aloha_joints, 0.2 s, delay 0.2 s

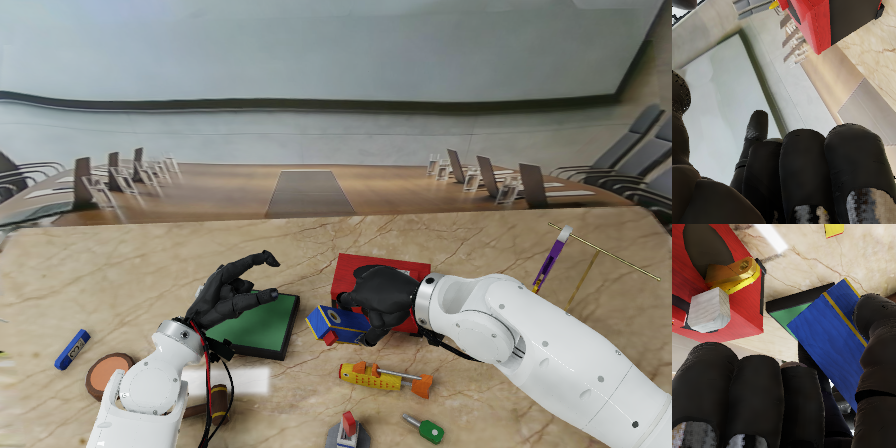R joints -64 -53 44 -98 -46 -12 21, 448 -23 149, -25 58 -78, -91 -42 -2, 37, tips 3 -121 192, 6 -170 191, -3 -130 114, 11 -124 105, 25 -126 96. L joints 85 -78 -88 -77 12 -29 -18, 504 111 201, 4 -99 12, 100 3 -8, 57, tips -34 121 206, -26 183 194, -25 138 99, -4 131 97, 12 130 94. Camera 33 23 810, 70 -2 -71, -5 -100 -2
[1.483, -1.369, -1.542, -1.339, 0.214, -0.513, -0.318, 0.55, -0.034, 0.121, 0.206, -0.026, 0.183, 0.194, -0.025, 0.138, 0.099, -0.004, 0.131, 0.097, 0.012, 0.130, 0.094, -1.114, -0.920, 0.760, -1.705, -0.799, -0.205, 0.370, 0.38, 0.003, -0.121, 0.192, 0.006, -0.170, 0.191, -0.003, -0.130, 0.114, 0.011, -0.124, 0.105, 0.025, -0.126, 0.096]

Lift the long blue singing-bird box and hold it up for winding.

[1.572, -1.394, -1.689, -1.210, -0.324, -0.582, -0.507, 0.58, -0.034, 0.122, 0.206, -0.026, 0.183, 0.194, -0.025, 0.138, 0.099, -0.004, 0.131, 0.097, 0.012, 0.130, 0.094, -1.131, -1.266, 0.814, -1.597, -0.708, 0.100, 0.456, 0.00, 0.003, -0.121, 0.192, 0.006, -0.171, 0.192, -0.003, -0.130, 0.114, 0.011, -0.124, 0.105, 0.025, -0.126, 0.096]
